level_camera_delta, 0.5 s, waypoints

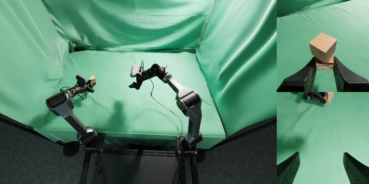R -57 818 548, -70 70 12, 16 -2 99, 76. L -357 919 608, 48 44 76, 84 1 -54, 29. Camera 989, -2 87 49, 100 2 0

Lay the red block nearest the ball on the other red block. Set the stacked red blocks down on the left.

R500500500500500500501 L488547498501500499471
